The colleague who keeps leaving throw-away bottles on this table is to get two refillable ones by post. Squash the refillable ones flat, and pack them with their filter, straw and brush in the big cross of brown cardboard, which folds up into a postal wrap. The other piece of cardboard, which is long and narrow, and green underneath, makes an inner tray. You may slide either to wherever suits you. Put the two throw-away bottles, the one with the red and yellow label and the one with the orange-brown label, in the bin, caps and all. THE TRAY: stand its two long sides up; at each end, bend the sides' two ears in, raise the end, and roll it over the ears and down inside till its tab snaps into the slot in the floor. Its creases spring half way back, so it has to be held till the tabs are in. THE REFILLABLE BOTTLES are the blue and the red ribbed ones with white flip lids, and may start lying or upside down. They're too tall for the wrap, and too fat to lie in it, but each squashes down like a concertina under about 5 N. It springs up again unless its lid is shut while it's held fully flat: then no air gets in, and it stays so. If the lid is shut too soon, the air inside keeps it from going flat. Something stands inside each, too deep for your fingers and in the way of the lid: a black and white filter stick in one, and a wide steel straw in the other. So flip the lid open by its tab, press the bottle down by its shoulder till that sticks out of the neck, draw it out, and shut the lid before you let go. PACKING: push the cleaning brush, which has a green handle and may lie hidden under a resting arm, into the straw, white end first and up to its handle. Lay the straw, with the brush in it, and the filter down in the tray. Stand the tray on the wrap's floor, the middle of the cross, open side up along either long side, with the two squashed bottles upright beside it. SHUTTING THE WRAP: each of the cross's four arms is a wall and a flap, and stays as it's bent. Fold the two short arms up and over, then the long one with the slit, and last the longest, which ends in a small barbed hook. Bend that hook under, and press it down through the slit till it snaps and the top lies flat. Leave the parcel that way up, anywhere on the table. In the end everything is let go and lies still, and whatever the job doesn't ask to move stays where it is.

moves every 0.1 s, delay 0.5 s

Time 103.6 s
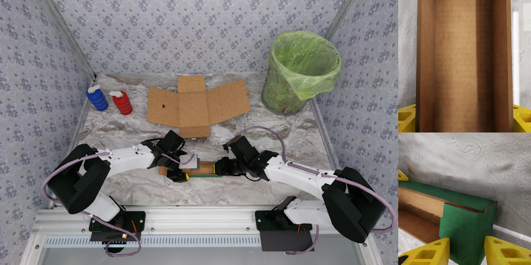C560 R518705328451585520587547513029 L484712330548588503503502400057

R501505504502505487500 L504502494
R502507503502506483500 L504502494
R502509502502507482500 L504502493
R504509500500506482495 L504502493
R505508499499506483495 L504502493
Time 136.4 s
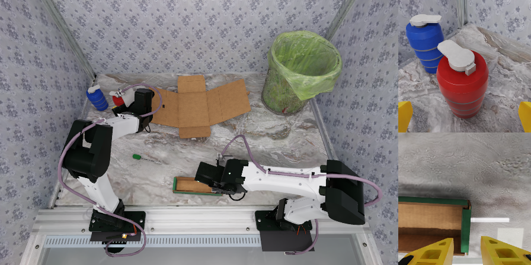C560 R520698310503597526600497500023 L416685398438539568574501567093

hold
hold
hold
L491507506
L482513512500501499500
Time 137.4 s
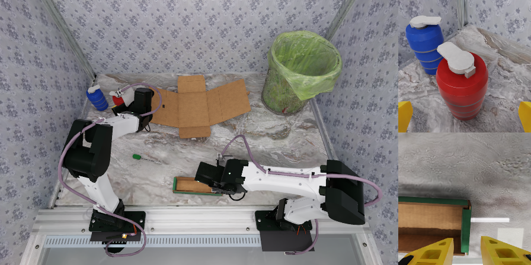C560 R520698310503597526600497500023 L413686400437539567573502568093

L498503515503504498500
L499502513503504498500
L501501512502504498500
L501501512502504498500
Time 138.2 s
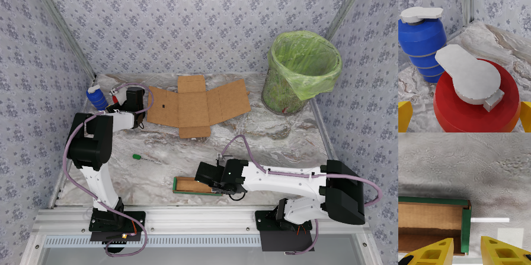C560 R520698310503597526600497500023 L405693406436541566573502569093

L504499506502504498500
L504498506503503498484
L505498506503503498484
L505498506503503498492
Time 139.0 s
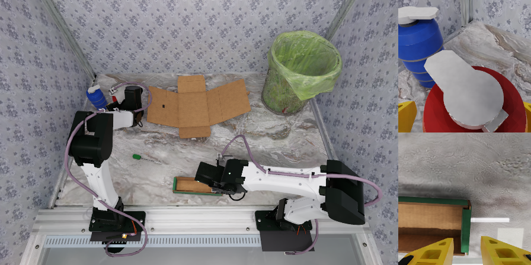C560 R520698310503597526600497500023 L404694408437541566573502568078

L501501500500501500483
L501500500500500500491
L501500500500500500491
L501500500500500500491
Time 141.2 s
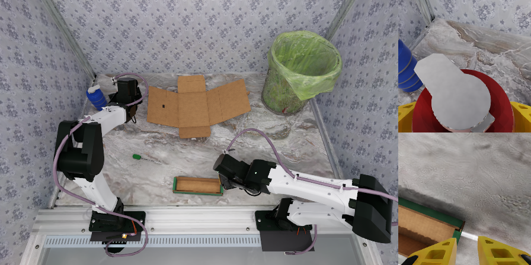C560 R524697319477591536594511531016 L416681407467555577593505537071

R479481512510479518500 L527478473501518497490
R480479512511477519500 L530477469502519496490
R478476512512475520500 L535475468503521495490
R481477511512478519500 L533477469504520495490
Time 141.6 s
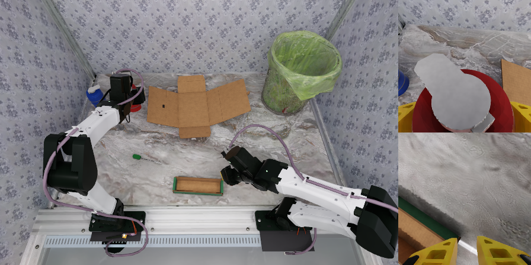C560 R523698323463585536586517549014 L424672403486557581599502515071

R482477510513477519500 L536477467504521495490
R482478509513474520500 L538478466505522494490
R484479509512477518500 L533480469505520495490
R486477509514476518500 L536481466505522494490
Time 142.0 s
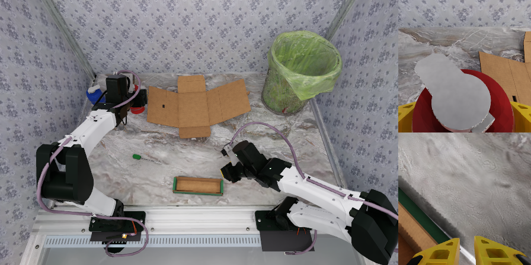C560 R522698327449579533576524560012 L431670396502559581600498499071

R486475507516474519500 L538482464505523494490
R487476505515477517500 L533483467505520495490
R489476505516476518495 L536483465506522495490
R489474505517474518495 L537485463506524495490
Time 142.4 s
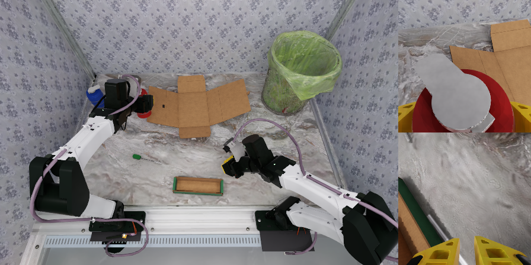C560 R522697332437571530565528571012 L440668389519558579598494481071

R491476504516477517500 L531486468506520495490
R490473507518476517500 L534487466506522495490
R489467510521473519500 L536487465507525495490
R489467510518478517500 L529486470507521495490
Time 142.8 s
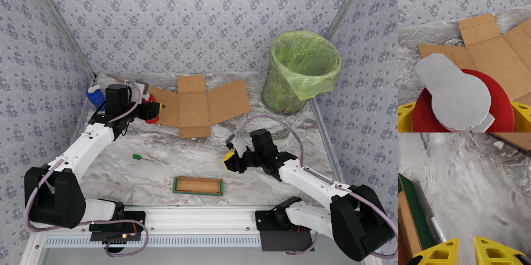C560 R521695334426563525551528582008 L449667382535556575593490464071

R489465512519477519495 L532487468507523495490
R489467510519474520495 L534488466508525496490
R488470514519472521500 L538491462508529496490
R489472515518472522500 L540493461508532496490
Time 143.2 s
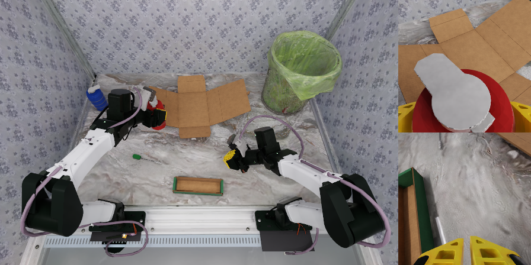C560 R522696336418555515535527590004 L458669375550556566584487447071

R487473514518473524500 L538495463508532496490
R487475514517474526500 L537500464507532496490
R490476507512481523500 L536508465505533496490
R494476499508488519500 L535512466504533497490
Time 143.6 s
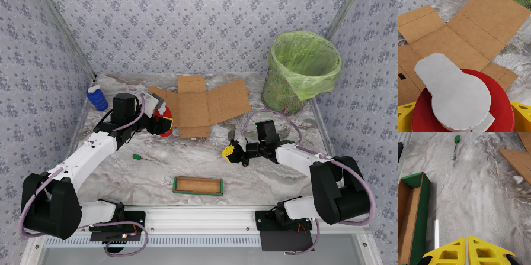C560 R520693342411545506515518597000 L467671368563555555571486431071

R498475493504494515500 L534512466504533496490
R499476496502496513500 L533508466505533495490
R499477498501498512500 L532506467505533493490
R499478499500498511500 L532503469505533491490
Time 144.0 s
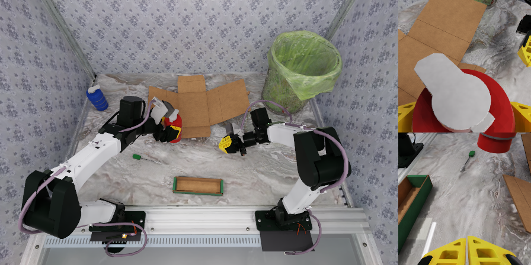C560 R516693349406533490490504599000 L477672360577552538549490414071

R499479501500499510500 L531503468505533490490
R499482501500499508500 L529503467504532489490
R498486501500499506500 L520498471502525490490
R499491500500499504500 L516498473500521490490
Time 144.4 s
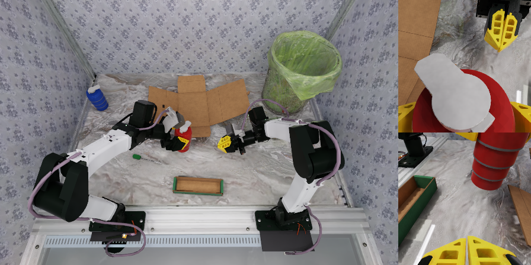C560 R516691347405529486486500599000 L486681353584552515523491403071

R499495500 L513497475499519490490
R500498500 L514498476498518490490
L511496478497515492490
L507495480496511493490
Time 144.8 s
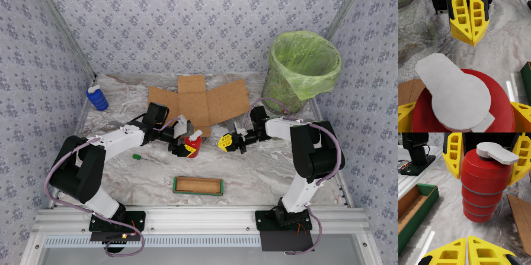C560 R515688347404523486485499599000 L495687348587549495496495400071

L504494483496509493490
L503495485495507494490
L503497485495507494490
L503497486496506494490
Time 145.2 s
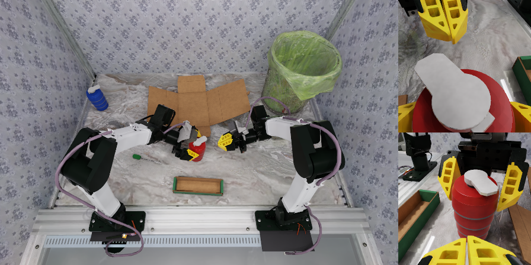C560 R515686347403520485485499599000 L499691345588546484483498401071

L503499486496506495490
L502501486495505496490
L501500486495505496490
L501500486495504497490
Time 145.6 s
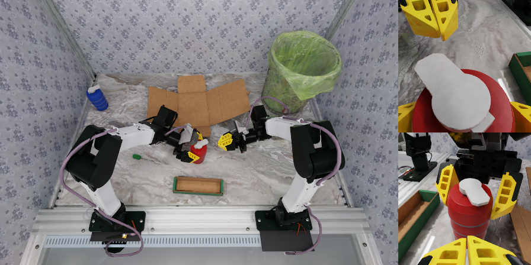C560 R515686347403520485485499599000 L499693344588544482480499402071

L500500486495504498490
L500500486495504498490
L499500486494504498490
L499500486494504498490
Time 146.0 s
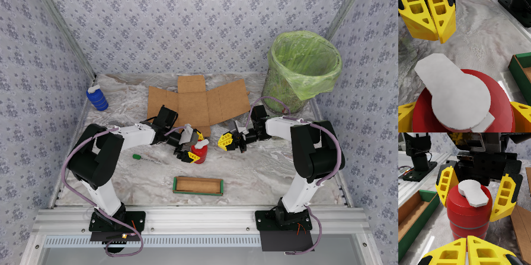C560 R515686347403520485485499599000 L500693345589542480478500402071

L499500486494503499490
L499500488495502499490
L498500490495502500490
L498500493496501500490
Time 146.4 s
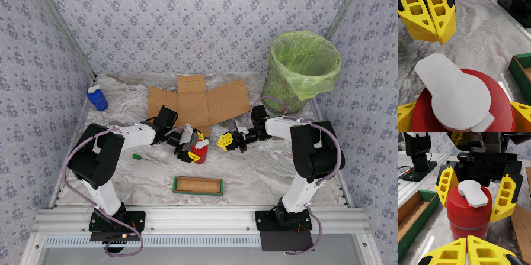C560 R515686347403520485485499599000 L500693344589541480478501403071

L498500495497500501490
L498500497
L499500498
hold
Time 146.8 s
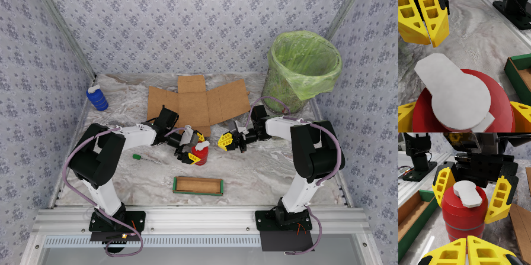C560 R515686347403520485485499599000 L501693342589539477475499403071

hold
hold
hold
hold
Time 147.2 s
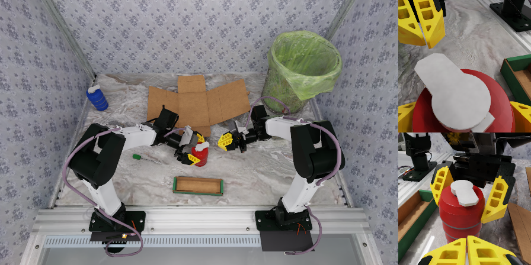C560 R515686347403521485485499599000 L501693342589539476474498403071

hold
R493501499
R487502498
R482502497
R479502494
R479498496
R480495498503501501500
R480493499504501501500
R480493498504501501500
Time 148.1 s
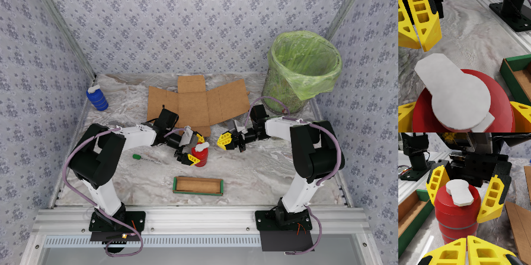C560 R513688348403521485485501599000 L500693341589539476474498403071

R485493499504501502500
R492493499503502502500
R496488499503502502500
R497482498503501501500
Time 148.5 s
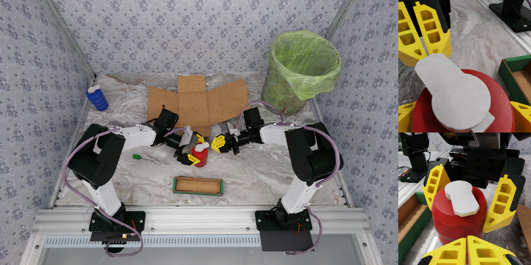C560 R507689346404522484484503599000 L500693341589539475475497403071

R494477495504500501500
R490474493504500501500
R485475491
R482476490
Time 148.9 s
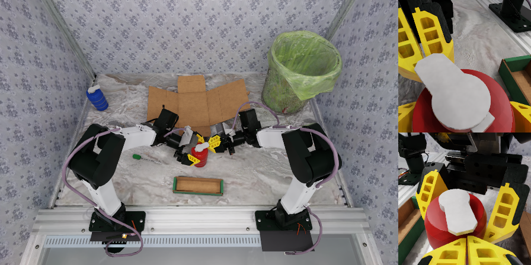C560 R504689346403522485485503599000 L500693341589539475475497403071

R484480492
R486484495503501502500
R488487497503501502500
R489489496504501502500
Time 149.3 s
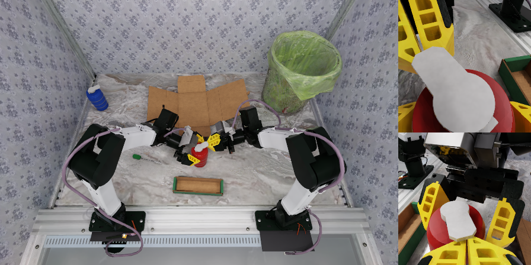C560 R503683345403522486486501599000 L500693341589539475475497403071

R489489495504500502500
R492489496505500503500
R495490497505501503500
R496490498505501503500
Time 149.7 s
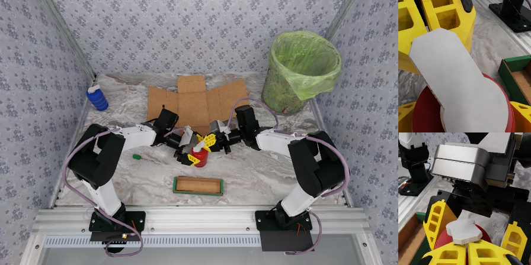C560 R499680343404522485485503599000 L500693341589539475475497403071

R497491497505500503500
R497492496505500503500
R497492496505500503500
R498492496505500502500
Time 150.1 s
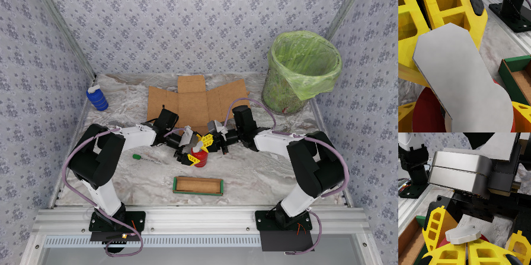C560 R497680343404523485485504599000 L500693341589539475475497403071

R498493499504500502500
R499495500503500501500
hold
hold
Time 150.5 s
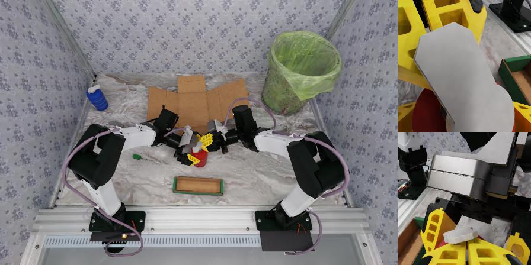C560 R497679343404522486486503599000 L500693341589539475475497403071

hold
R511505499500506500514
R521509499500512500508
R526512500500518500510
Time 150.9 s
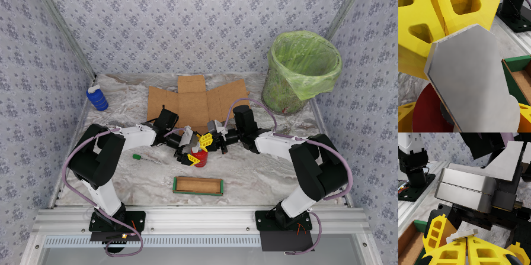C560 R496677342403521486486499599000 L500693341589539475475497403071

R525510507501521500500
R516509510502523501510
R509511510502523501507
R504512510503524501509 L500514501
R501511510503524502506 L500529501
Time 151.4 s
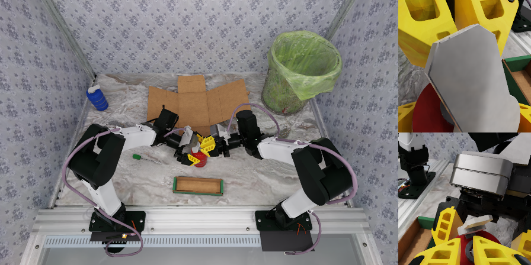C560 R501681339403522493493501600009 L500693341589539475475497403071

R500504512504519502500 L499542500
R501498516504514502500 L500550501
R501496517503509502500 L500544501
R501500512501506501500 L500537501
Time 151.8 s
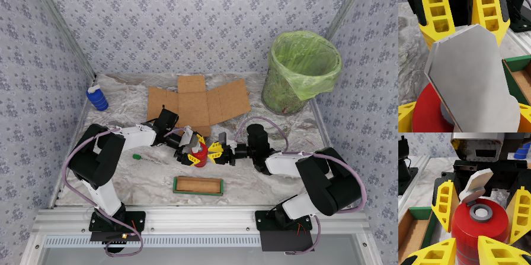C560 R506687337404524512513502599021 L500693341589539476475497403071

R501503509500504500500 L499533501
R501505507499503499500 L499533501
R501505505 L499529501
R500503504 L499525501
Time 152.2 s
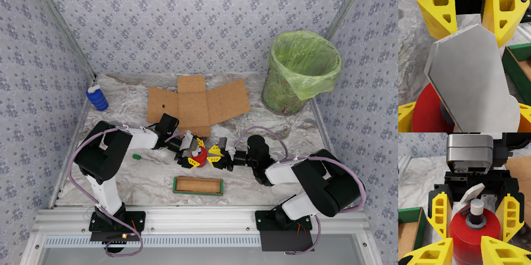C560 R505688338406522525525499597023 L500703341589539475475497403071

R500501503 L499523501
R500500502 L499524502
R499499502 L498525501
R499498501 L498525501
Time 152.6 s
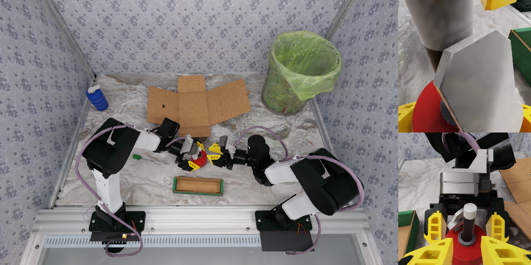C560 R506688340406522528528499596023 L500709340589539475474497403071

R499498501 L497525501
R499498501 L497526500
R499498501 L496526500498499502490
R499498501 L496526499497499503490
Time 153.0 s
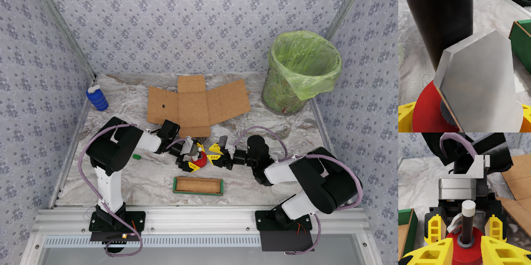C560 R506689340407522528529499596023 L500711341589539475474498403071

R499498501 L496525499497498504490
L496525499497498504490
L495525500498498504490
L495525500498498505490
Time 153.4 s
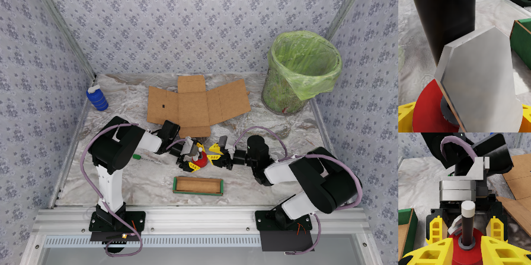C560 R506689340407523528529499596023 L501711341590536475473500404071

L495525499498498505490
L495525499498498505490
R492501502 L495525500497498505490
R485502504 L495525500498498505490
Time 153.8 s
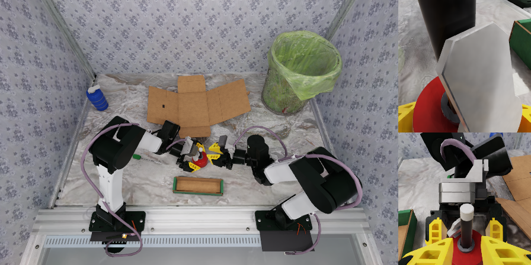C560 R506688340407522528529499596023 L501711341590536475473500404071

R484503504 L495525500498498505490
R485501504 L495525500498498505490
R487499504 L495525500498498505490
R487498505 L495525500498498505490
R491498504 L495525500498498505490
R493499504 L495525500498498505490
